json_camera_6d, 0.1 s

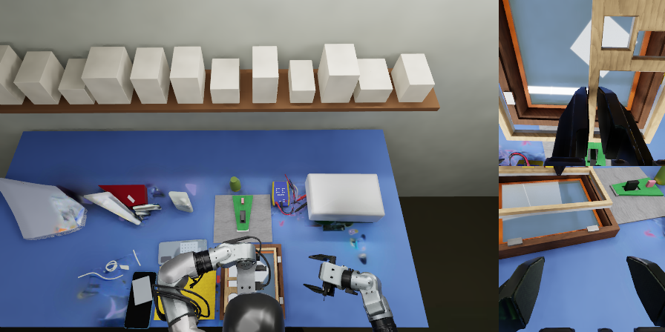R 181 315 963, -80 0 60, 27 -89 36, 74. L -7 316 986, 2 51 86, -100 2 1, 8. Camera 1095, -1 -46 -89
{"right": {"position": [0.181, 0.315, 0.963], "rotation": [-0.540, -0.448, -0.713, 0.271, -0.894, 0.356], "gripper": 0.074}, "left": {"position": [-0.007, 0.316, 0.986], "rotation": [0.010, 0.860, -0.510, -1.000, 0.018, 0.011], "gripper": 0.008}}

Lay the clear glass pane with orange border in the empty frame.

{"right": {"position": [0.185, 0.313, 0.964], "rotation": [-0.475, -0.567, -0.673, 0.342, -0.823, 0.453], "gripper": 0.075}, "left": {"position": [-0.004, 0.325, 1.011], "rotation": [0.008, 0.867, -0.498, -1.000, 0.012, 0.006], "gripper": 0.000}}
